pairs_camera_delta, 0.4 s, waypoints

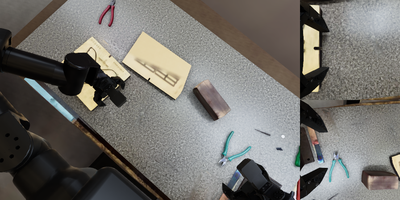R 310 278 756, -15 1 99, 78 -61 13, 103. L -171 -16 958, 9 30 95, -72 68 -14, 103. Camera 930, 0 -22 -98

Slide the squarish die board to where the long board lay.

R: position x=-1 y=+0 z=-1 rotation rx=-0.2 ry=-0.5 rz=-0.4 | L: position x=-54 y=-56 z=+15 rotation rx=+0.7 ry=-1.7 rz=-0.8 grip=-1
